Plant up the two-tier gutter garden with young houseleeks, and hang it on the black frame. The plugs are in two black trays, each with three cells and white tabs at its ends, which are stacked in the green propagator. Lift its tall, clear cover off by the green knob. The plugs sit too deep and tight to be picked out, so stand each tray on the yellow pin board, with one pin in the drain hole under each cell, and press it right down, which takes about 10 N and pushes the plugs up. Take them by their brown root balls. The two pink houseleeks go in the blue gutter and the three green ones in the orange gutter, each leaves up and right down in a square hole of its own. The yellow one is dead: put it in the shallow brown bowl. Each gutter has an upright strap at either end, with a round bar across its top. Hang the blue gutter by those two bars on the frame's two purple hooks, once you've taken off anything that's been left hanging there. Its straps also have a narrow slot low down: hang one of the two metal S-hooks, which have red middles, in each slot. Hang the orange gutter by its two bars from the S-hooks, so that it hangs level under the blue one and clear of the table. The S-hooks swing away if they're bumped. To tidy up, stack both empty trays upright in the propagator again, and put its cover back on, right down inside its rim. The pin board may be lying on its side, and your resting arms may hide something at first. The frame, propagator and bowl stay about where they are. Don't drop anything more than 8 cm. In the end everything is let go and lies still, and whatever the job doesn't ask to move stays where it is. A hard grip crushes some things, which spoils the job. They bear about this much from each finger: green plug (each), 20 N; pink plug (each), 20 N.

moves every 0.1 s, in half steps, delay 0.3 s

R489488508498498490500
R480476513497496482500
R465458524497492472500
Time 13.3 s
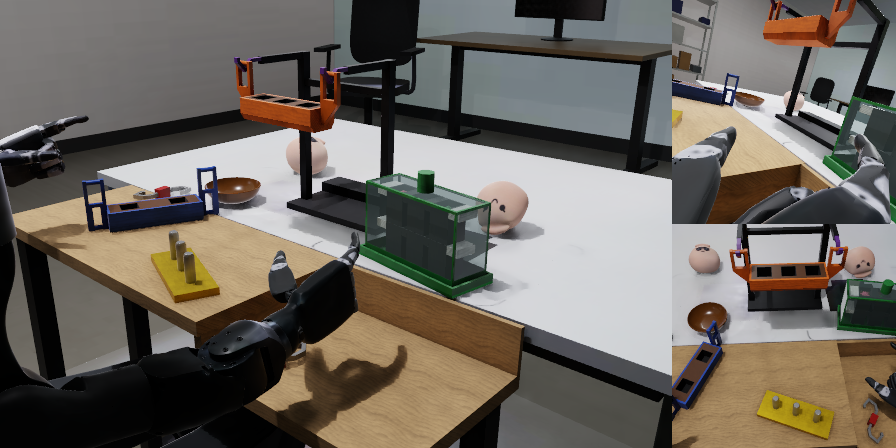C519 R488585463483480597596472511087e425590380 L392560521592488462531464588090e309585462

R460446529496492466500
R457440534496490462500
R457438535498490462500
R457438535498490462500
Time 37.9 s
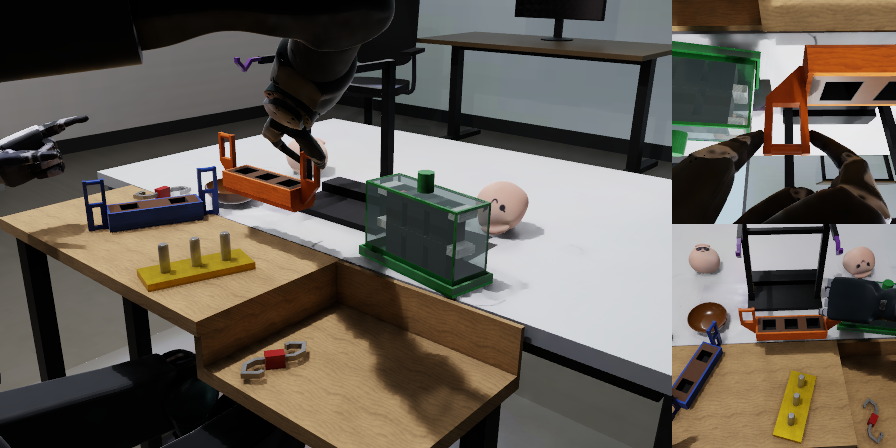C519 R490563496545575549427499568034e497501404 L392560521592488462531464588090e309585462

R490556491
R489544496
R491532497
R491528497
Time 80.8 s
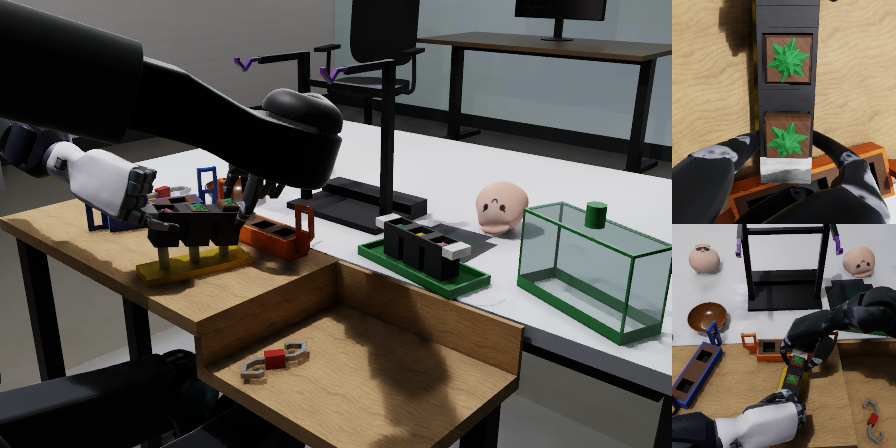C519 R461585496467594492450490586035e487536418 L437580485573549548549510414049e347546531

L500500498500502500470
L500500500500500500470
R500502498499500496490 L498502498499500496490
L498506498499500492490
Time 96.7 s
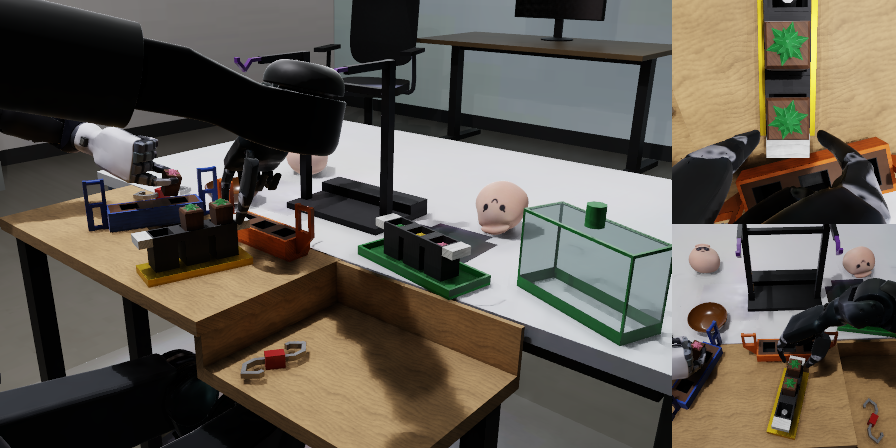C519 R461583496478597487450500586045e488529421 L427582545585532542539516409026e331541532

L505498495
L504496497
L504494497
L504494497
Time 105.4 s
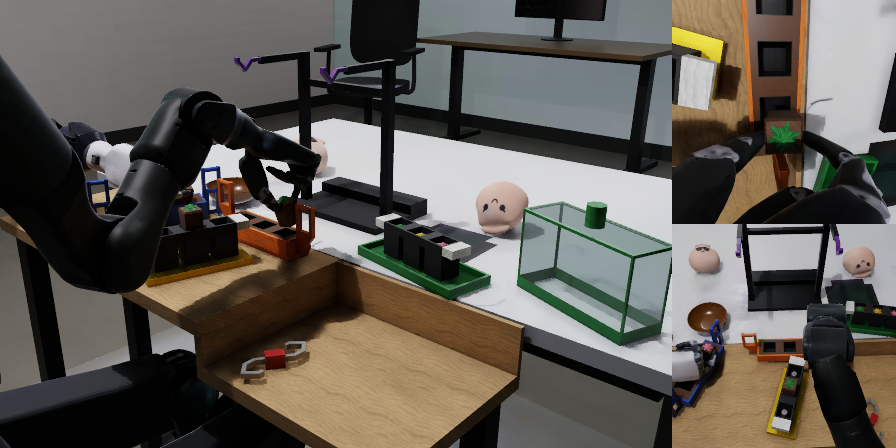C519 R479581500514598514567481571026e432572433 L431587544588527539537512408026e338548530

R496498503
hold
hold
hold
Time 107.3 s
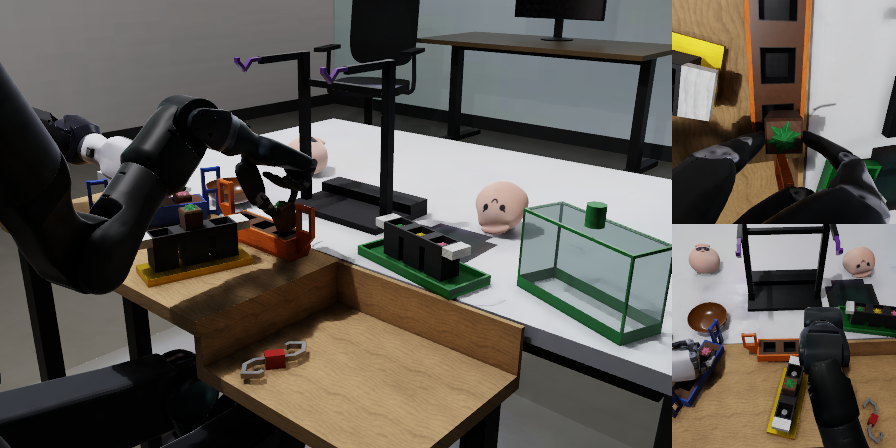C519 R477583501514598514567480571026e426572434 L429584543588528538537511408035e335546531

R493508497499502504500 L496484511
R491510497 L499490508
R494512499499500508500 L501494506
R496516499500500510500 L501494506
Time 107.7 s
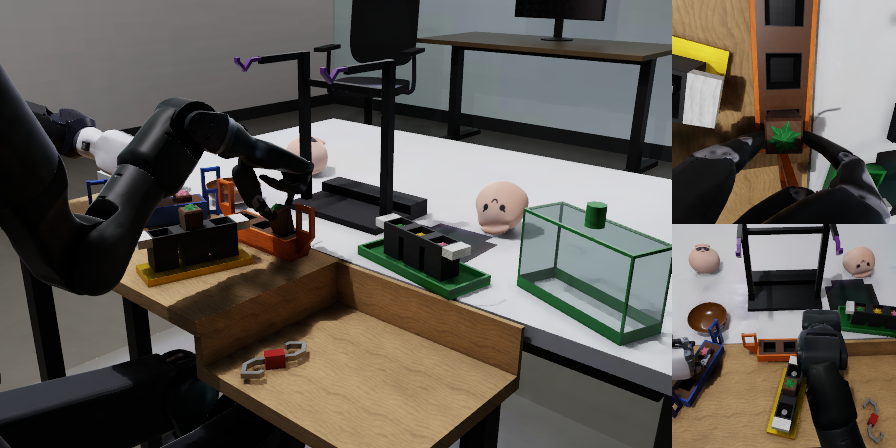C519 R476584501513598514567481571026e425573434 L428581544588528538537511408035e333544531

R498518500500500512500 L501494504
R502516500500500512500 L501494504
R500510500499500508500 L501496504
R500504500
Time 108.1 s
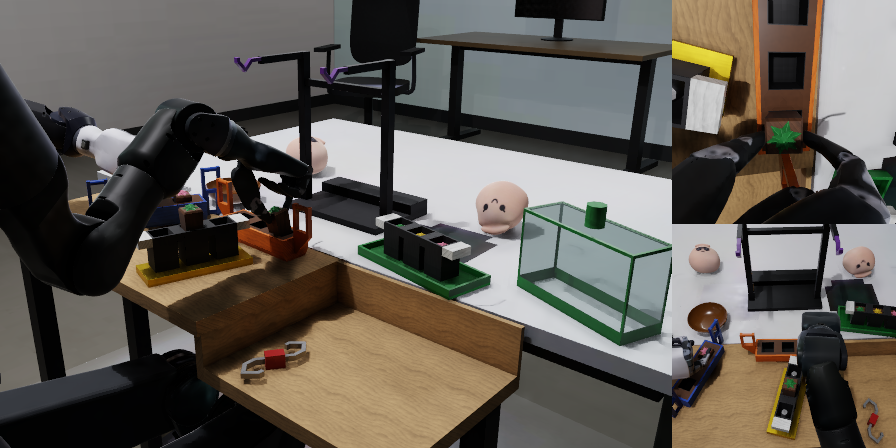C519 R475586501510599514568483571026e425573434 L428581544588528539537512408035e333543531

hold
hold
hold
R500502500500500502518
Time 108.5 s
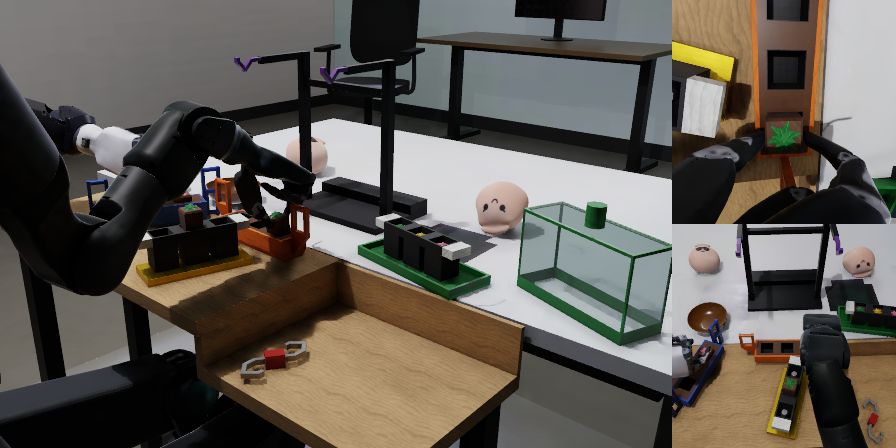C519 R475588501506599514569486571026e425573434 L428580545588528539537512408035e333543531

R500502500500500502518
R500502500500500500510
hold
hold
hold
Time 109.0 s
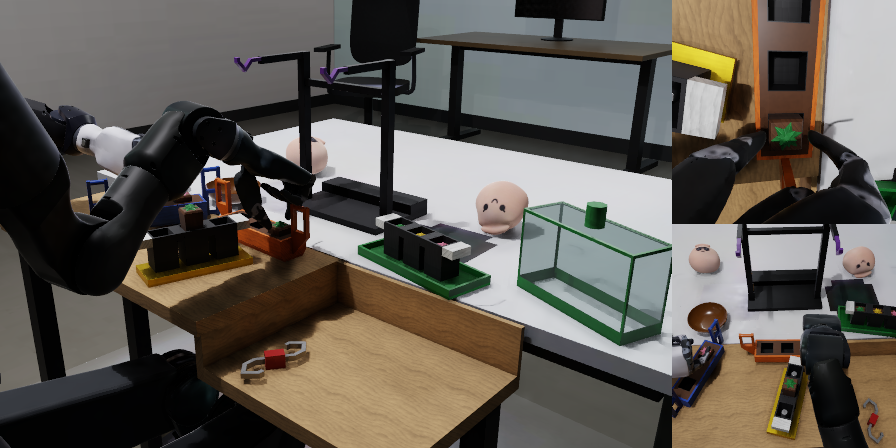C519 R475588501505599514569486571033e426573434 L428580545588528539537512408035e333543531

hold
R500484498 L507484481495496507500
R499468496 L512466464490492512500
R513448506501498496500 L520440436485492517500
R527438516502496489500 L522430425482490523500
R543440527504492485500e527472528 L524434423485494521500
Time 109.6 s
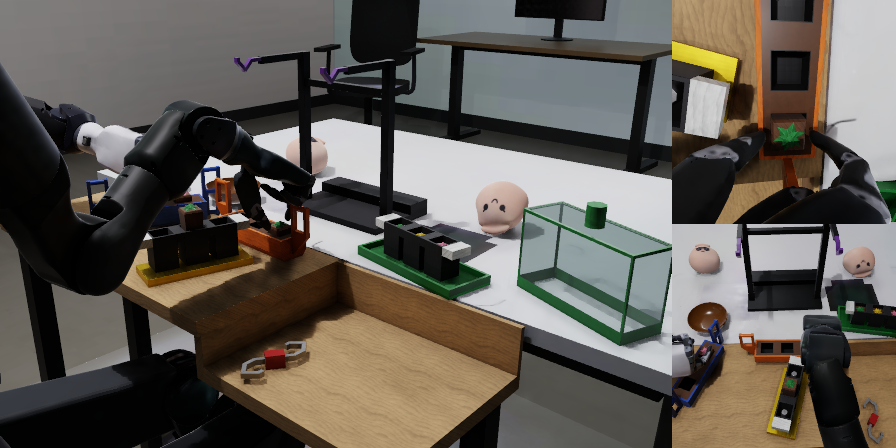C519 R475587500504599513569488571034e426572434 L429579543585532541540510409035e332542532

R552450534503490483500e531472525 L523442429488496516500
R549456537503490483500 L522454436488496516500e525448518
R550464520499488484500 L523464429487498516500e535446518
R559470502495486485500 L527462433491498518500
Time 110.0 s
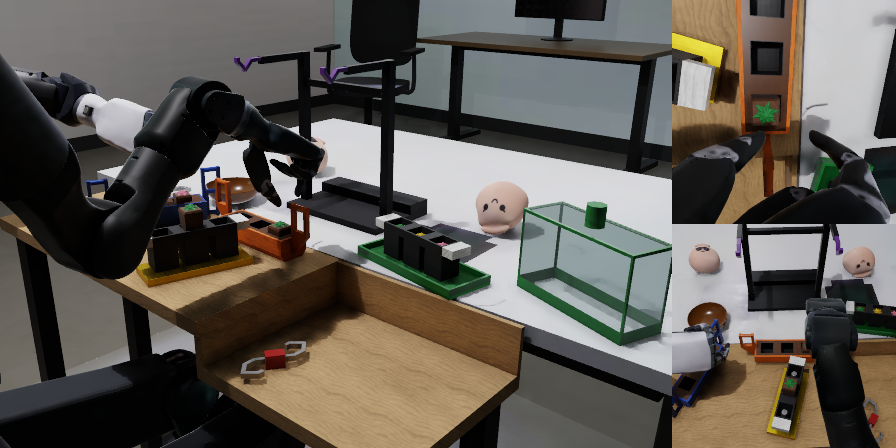C519 R480578503509599514566483573034e431569438 L433569530575550542546504411035e331534534

R565478491493488485500 L531458432490500516500
R568486468490490487500 L530480424488502516505
R563492451486488488500 L527498420489502518505e564474508
R565496439484488490500 L525508419487504518500e568470505
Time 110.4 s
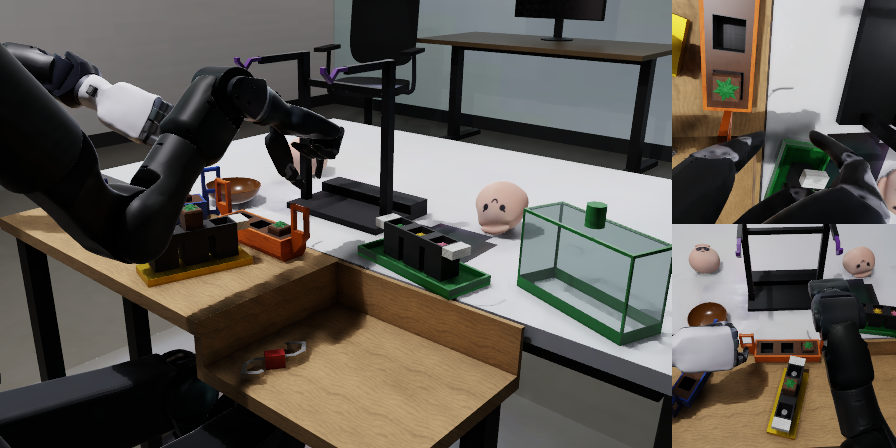C519 R489573506516598514558479579034e438565439 L436564518565566539551502414035e336527537

R562492435487490494500e569500454 L527506429490504514506
R562488431488494498500e571496454 L530508438492502512506
R565486426487494496500 L522526438490504516500
R561480429493496497500 L517528446492504512500e554488495
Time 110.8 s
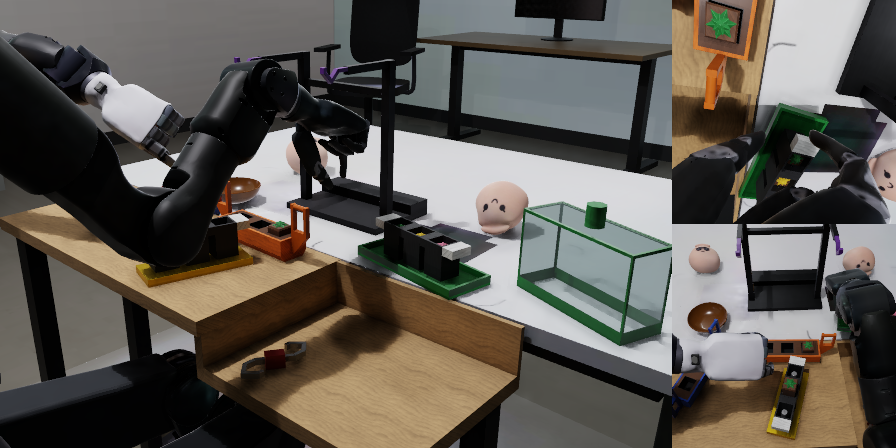C519 R499571499520598509548482586034e449565434 L438567504553578533551501414038e346524538

R541480453496500501500 L513514469496502503500e538474500
R535478452494500503500e653434381 L513504482498502500500
R532476446493496509500e663420368 L517502483498500500500
R581474414489512498500 L511508482
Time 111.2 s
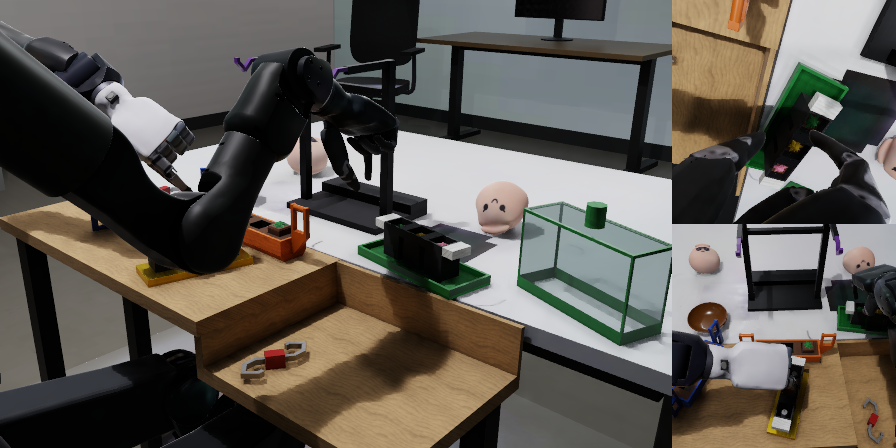C519 R509568488520598505545487588034e461563426 L441572495545585527551501414040e355523537

R596458409493514497500 L506508489e522476498
R559458429496502503500 L503504495e516466501
R557454430497502505500 L506492501
R546466450 L510484500
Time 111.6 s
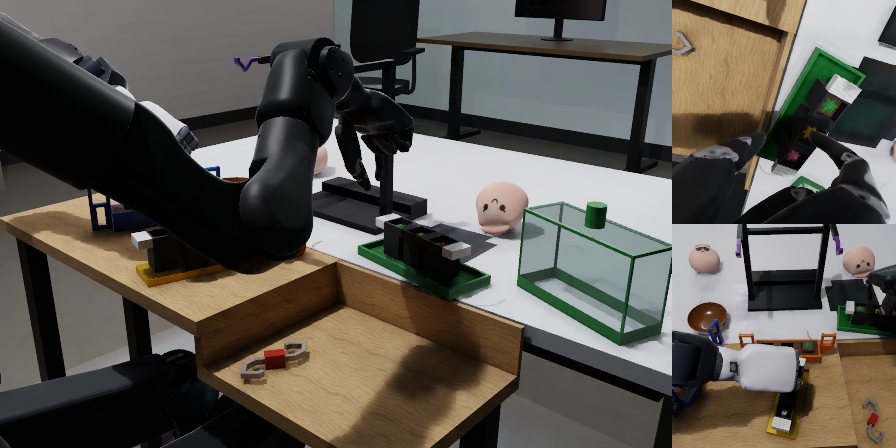C519 R512566481512599503544492590035e480554410 L442573492544586526550500414040e359521537

R542466450498502500500 L506494499
R533470454499498506500 L504498497e510480498
R538470449499500504500 Le512478500
R535474456498502502500 L502496500
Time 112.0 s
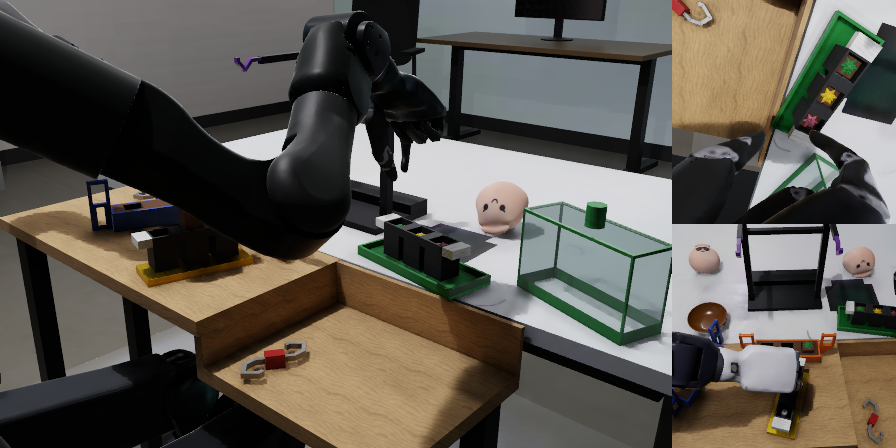C519 R519560471508600502543495590035e488546400 L443573492544586527551501414040e361517537

R524482472 L504494499
R518486477498500500500e519464466
R513486480498498502500e519460466 L498504498
R522480476 Le508482499
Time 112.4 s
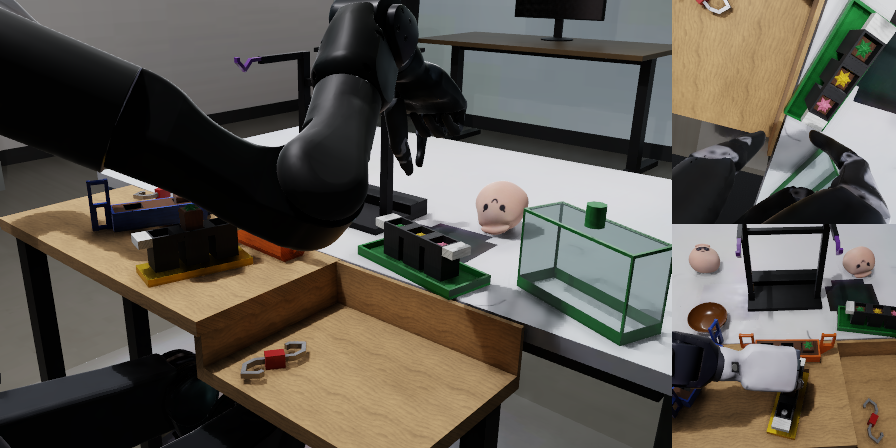C519 R523556464504600502543497590035e492541394 L443573492545585527551500414040e362515537

R523478480502502500500 Le508480499
R512486486 L502496500
R510490486e512470476 L502496500
R508492488500498500500e512464474
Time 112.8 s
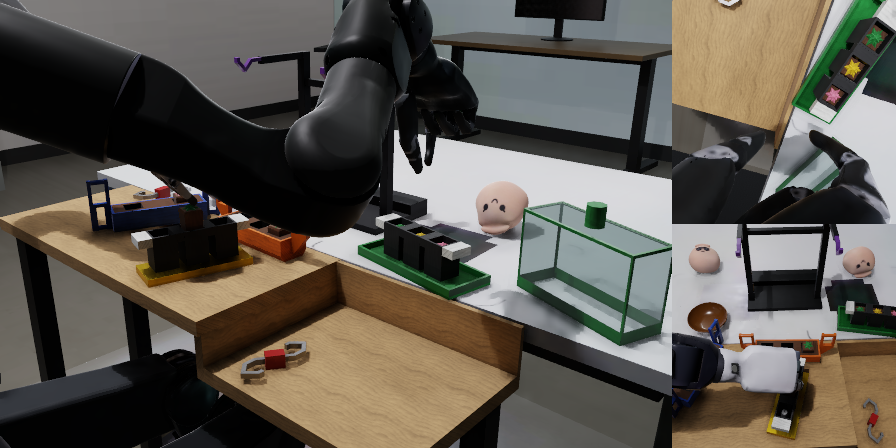C519 R525554460501600500543499591035e494536389 L443574492544586527551500414040e362514537

R515486483
R514484489
R506492497
hold
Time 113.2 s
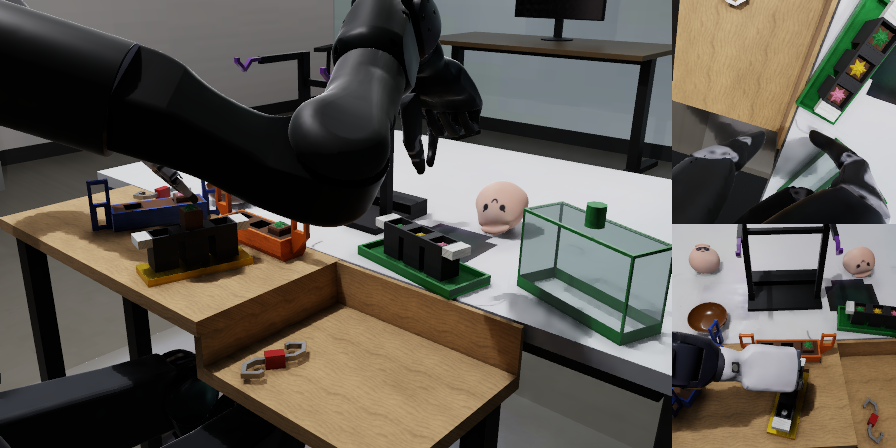C519 R526554458500600500541500591035e496532385 L443573492545585527551500414040e363513537

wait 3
L502506500
L504514497
L505522495
L505526493
L503530493
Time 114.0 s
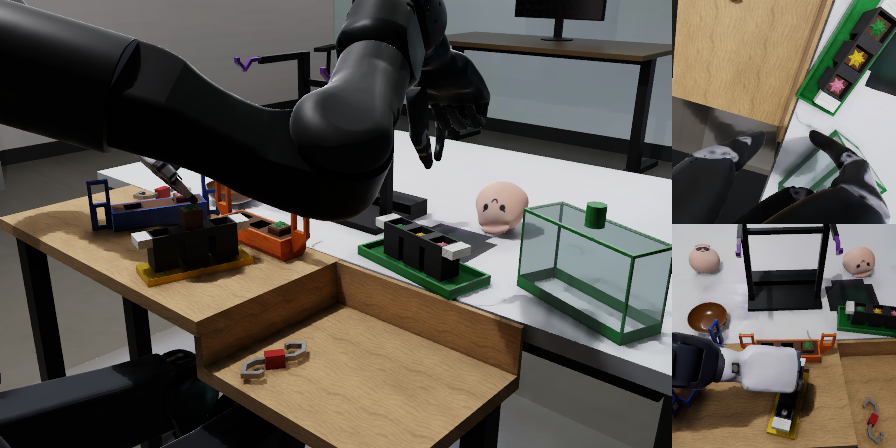C519 R528552457501600501542499591035e496531384 L443573492545585526551500414040e363513537

L503530493
L503526495
L503524495
L502516498500500502495
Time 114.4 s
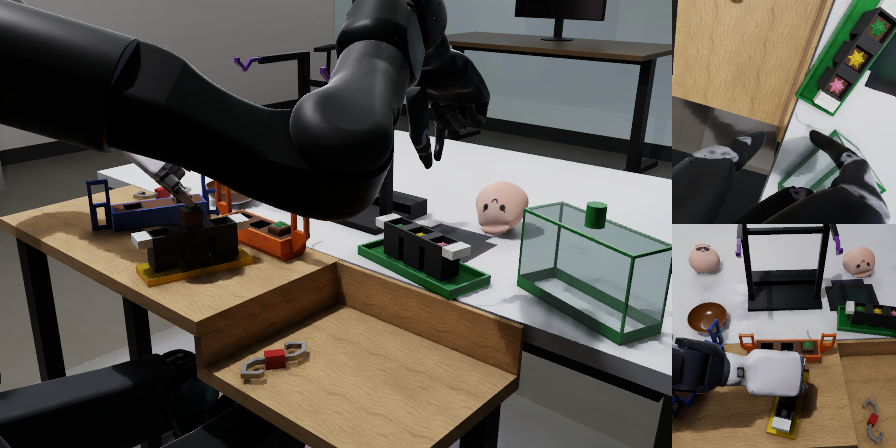C519 R528552457501600501542499591035e496531384 L444577491545585526551500414040e365515536

L500510500500500502495
L500504500500500500491
L500504502500500500495
L500504502500500500491
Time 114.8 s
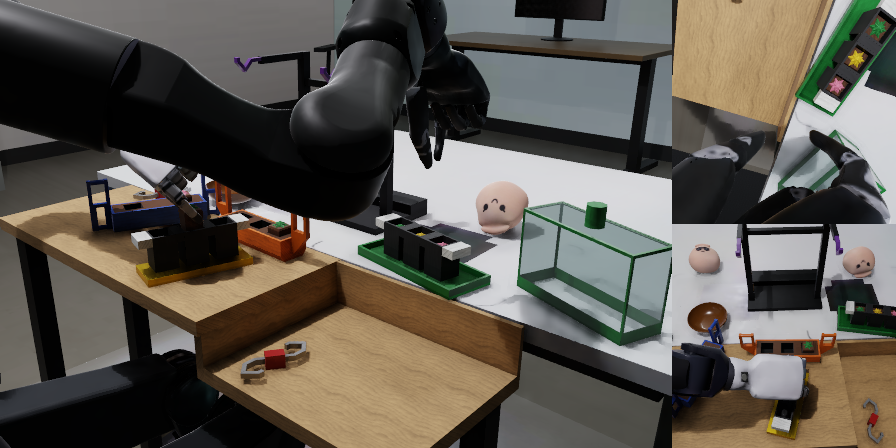C519 R528552457501600501542499591035e496531384 L445580490545586526550500414040e366518536

L498504502502500500491
L498504500502500500491
L500502500500500500491
L500502500500500500491
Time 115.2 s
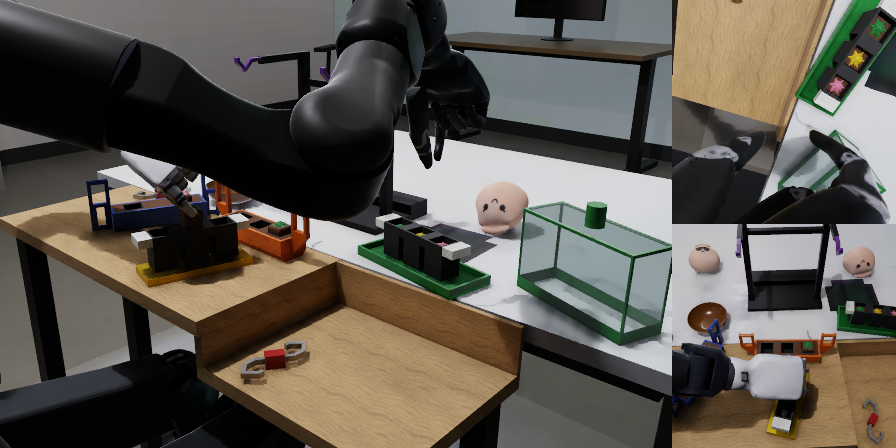C519 R528552457501600501542499591035e496531384 L445580490545586526551500414030e366518536

L500502500500500500495
L500502500500500500495
L500488500500500500495
L500476500500500500505
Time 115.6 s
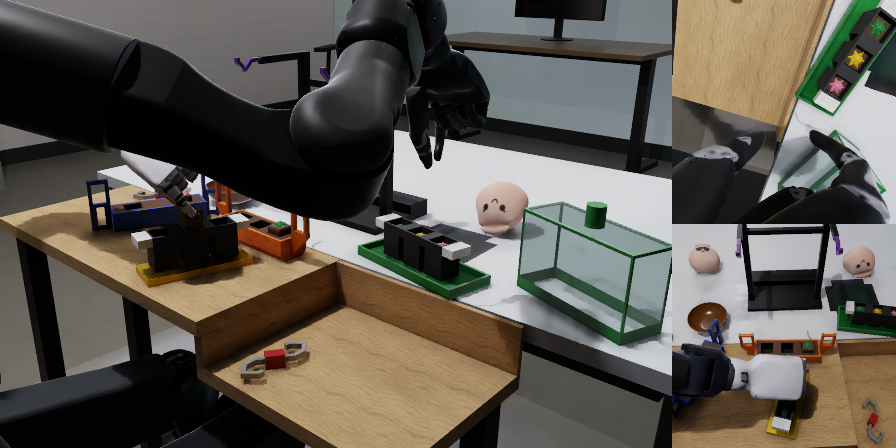C519 R528552457501600501542499591035e496531384 L445580490545585526551500414026e366518536

L500462502
L503452504500496500500
L508458511500486498500
L515464516497478496500
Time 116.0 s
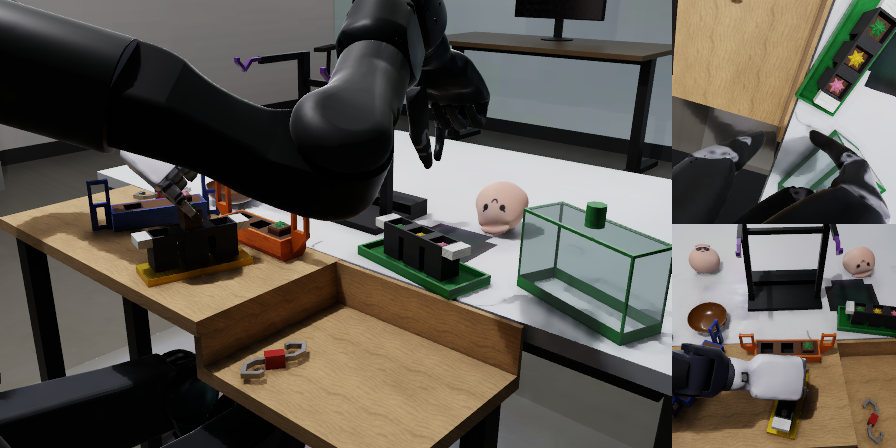C519 R528552457501600501542499591035e496531384 L444579489544586526551500414026e366517536

L517480519495470495500
L520488521493464495500
L519494517491462495500
L516502513491462495500
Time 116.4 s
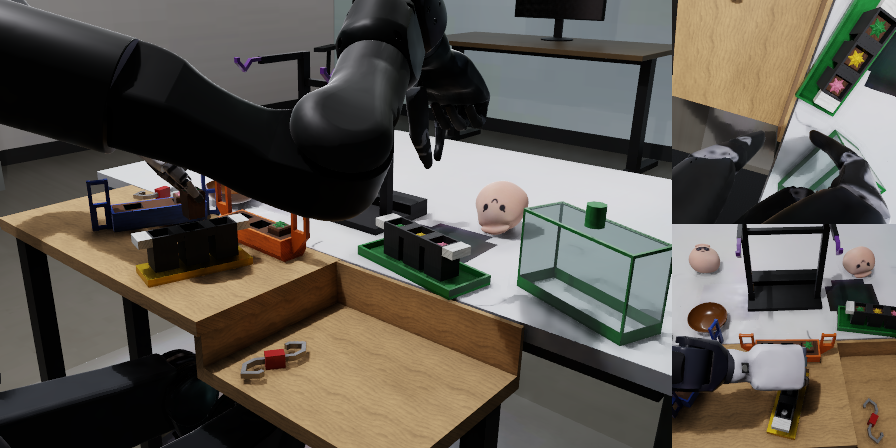C519 R528552457501600501542499591035e496531384 L446573492542586530560499420026e365515536

L516502510489464496500e499566492
L514504510489464496500e498576488
L509514515487464496500
L502522514488464498500
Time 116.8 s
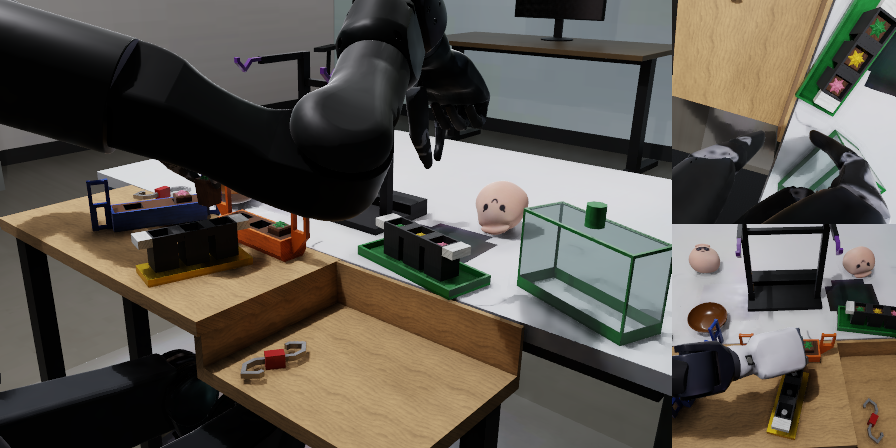C519 R528552457501600501542499591035e496531384 L451570497537585538579493439026e366519535

L505512519491464495500e493596473
L503512518489464494500
L496530515485464496500
L496534515486462498500e499610445
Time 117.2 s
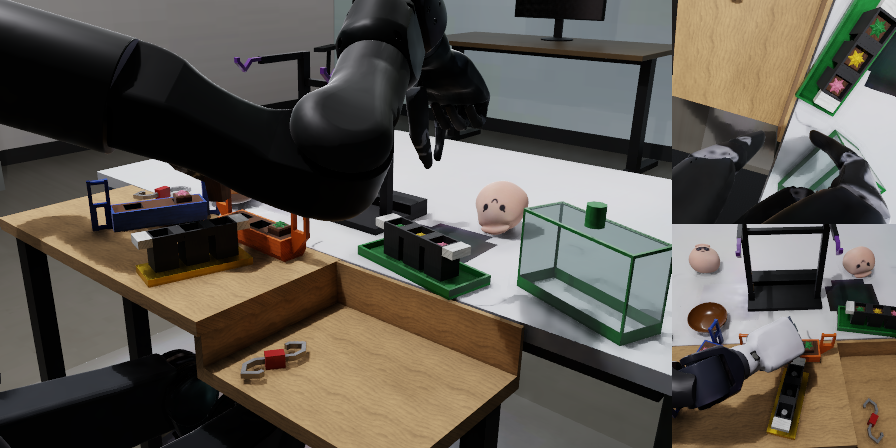C519 R528552457501600501542499591035e496531384 L453570503530585543592487463026e366532533

L503526516485462496500
L504530510486464498500
L508528509488464498500
L512522508488464498500e532574426
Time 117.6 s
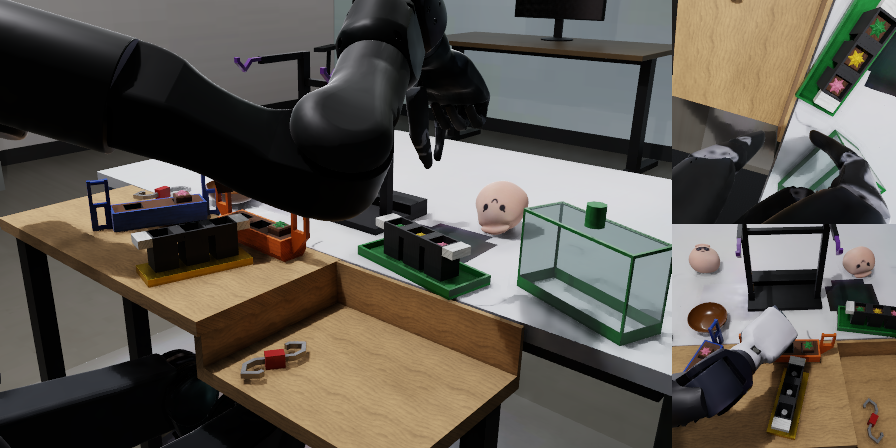C519 R528552457501600501542499591035e496531384 L454570510523586546597480489026e366550525

L514524502488464500500
L518526497488464500500
L520520497490464500500e553544418
L522518500490464500500
